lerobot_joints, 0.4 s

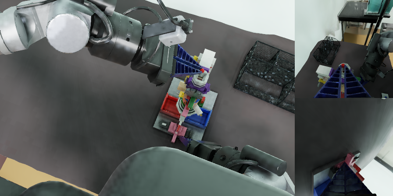R joints -13 -36 38 -101 -61 41 101, 308 -15 26, 20 68 -71, -31 73 61, 0. L joints -54 73 -47 -115 115 33 132, 393 14 331, 22 -87 -43, -97 -23 -1, 9. Camera 114 21 892, 30 12 -95, 36 -93 0
{"right_j1.pos": -12.7, "right_j2.pos": -35.5, "right_j3.pos": 37.9, "right_j4.pos": -100.7, "right_j5.pos": -60.8, "right_j6.pos": 41.2, "right_j7.pos": 101.2, "right_grip.pos": 0, "left_j1.pos": -54.2, "left_j2.pos": 72.6, "left_j3.pos": -47.2, "left_j4.pos": -114.8, "left_j5.pos": 115.5, "left_j6.pos": 32.8, "left_j7.pos": 132.2, "left_grip.pos": 8}

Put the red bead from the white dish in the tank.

{"right_j1.pos": -12.7, "right_j2.pos": -35.5, "right_j3.pos": 37.9, "right_j4.pos": -100.7, "right_j5.pos": -60.8, "right_j6.pos": 41.2, "right_j7.pos": 101.2, "right_grip.pos": 0, "left_j1.pos": -53.0, "left_j2.pos": 70.6, "left_j3.pos": -48.6, "left_j4.pos": -114.2, "left_j5.pos": 114.0, "left_j6.pos": 31.0, "left_j7.pos": 133.1, "left_grip.pos": 3}
